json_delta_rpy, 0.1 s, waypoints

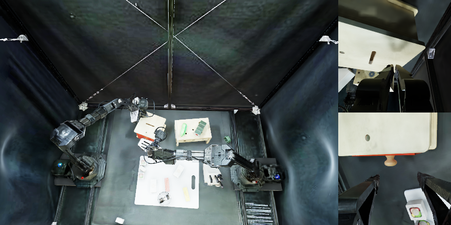R 143 123 88, 48 28 -83, -33 -82 -47, 59. L 307 135 140, 0 -66 -75, 100 2 -2, 0. Camera -206 -7 1256, 44 1 -90, 2 -100 1

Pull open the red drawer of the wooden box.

{"right": {"position": {"x": 0.8, "y": 5.2, "z": 14.3}, "rotation": {"roll": 1.5, "pitch": -0.5, "yaw": 0.0}, "grip": 0.92}, "left": {"position": {"x": 2.8, "y": 0.9, "z": 8.4}, "rotation": {"roll": -0.6, "pitch": -0.8, "yaw": 0.3}}}
